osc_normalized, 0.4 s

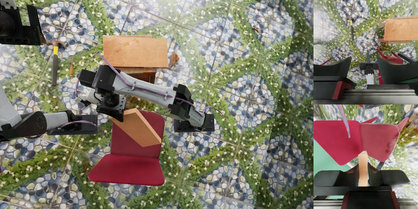R 23 77 161, -59 8 -80, 79 -14 -59, 24. L 269 353 324, 47 1 -88, 0 -100 -1, 87. Camera 3 23 865, 11 -14 -98, -1 -99 14

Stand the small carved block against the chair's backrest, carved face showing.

[-0.004, -0.005, 0.000, 0.003, -0.001, -0.006, 1.00, 0.000, 0.000, 0.000, 0.000, 0.000, 0.000, -1.00]
